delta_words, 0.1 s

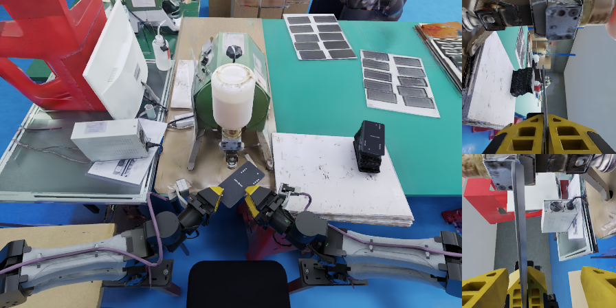R 67 636 280, -73 6 68, 6 100 -2, 57. L -19 618 283, 66 3 75, 2 -100 2, 2. Camera 868, 2 84 55, 100 -2 0

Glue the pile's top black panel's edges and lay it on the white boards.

R left 8 up 17 away 7 tipleft 3 close 1 L right 0 close 2
